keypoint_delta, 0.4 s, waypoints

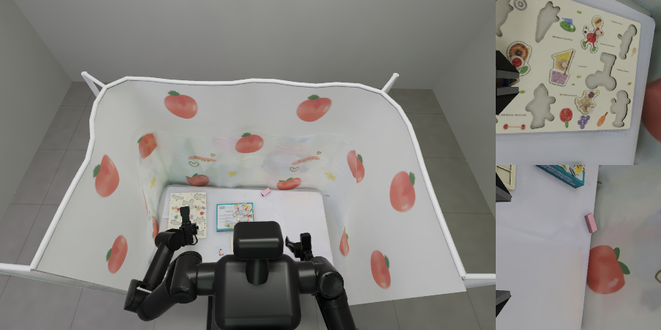R 266 1353 365, -13 59 80, 99 1 15, 86. L -294 1418 440, -8 88 47, 99 0 17, 9. Camera 1499, 1 86 51, 100 -1 0

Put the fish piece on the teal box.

R500500500495500499504500501 L642500544532499494541499511
